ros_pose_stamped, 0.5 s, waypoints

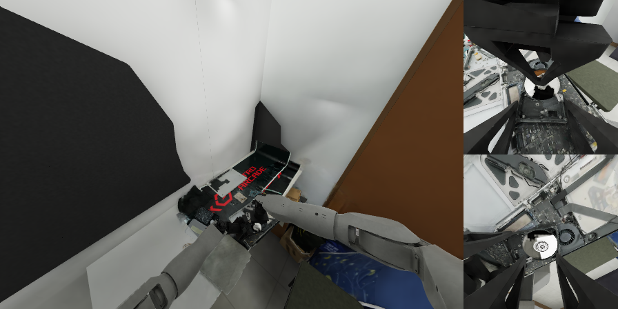R 591 -98 67, 0 0 -100, 4 -100 0, 45. L 579 -50 34, 24 -85 -46, -96 -27 0, 70. Base. Camera 154 60 870, 83 0 -55, 0 -100 0
right_pose: {position: {x: 0.5909, y: -0.0985, z: 0.0667}, orientation: {x: 1.000, y: 0.022, z: 0.000, w: 0.002}}
right_gripper: {position: 0.0450}
left_pose: {position: {x: 0.5787, y: -0.0500, z: 0.0336}, orientation: {x: 0.682, y: -0.517, z: 0.413, w: 0.312}}
left_gripper: {position: 0.0702}
base: {forward: 0.0000, left: 0.0000, turn_left: 0.000}

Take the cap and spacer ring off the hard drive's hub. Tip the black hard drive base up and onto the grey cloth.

right_pose: {position: {x: 0.5877, y: -0.0938, z: 0.0488}, orientation: {x: 1.000, y: 0.021, z: 0.000, w: -0.003}}
right_gripper: {position: 0.0462}
left_pose: {position: {x: 0.5792, y: -0.0510, z: 0.0335}, orientation: {x: 0.682, y: -0.518, z: 0.413, w: 0.311}}
left_gripper: {position: 0.0498}
